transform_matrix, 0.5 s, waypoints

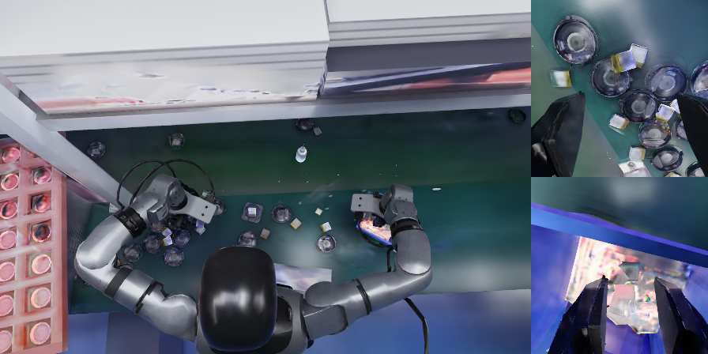R 237 -346 37, -2 1 -100, 97 -26 -2, 32. L 254 159 102, -6 -12 -99, -91 41 1, 65. Camera 6 -29 1000, 36 -1 -93, -4 -100 0
right matrix: 0.261 0.965 -0.021 0.237 0.965 -0.261 0.009 -0.346 0.003 -0.023 -1.000 0.037; gripper: 0.032
left matrix: -0.405 -0.912 -0.062 0.254 -0.904 0.410 -0.120 0.159 0.135 0.008 -0.991 0.102; gripper: 0.065

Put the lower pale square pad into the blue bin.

right matrix: 0.270 0.963 -0.011 0.240 0.963 -0.269 0.009 -0.346 0.006 -0.013 -1.000 0.080; gripper: 0.033
left matrix: -0.405 -0.912 -0.063 0.254 -0.904 0.410 -0.120 0.159 0.135 0.009 -0.991 0.102; gripper: 0.066
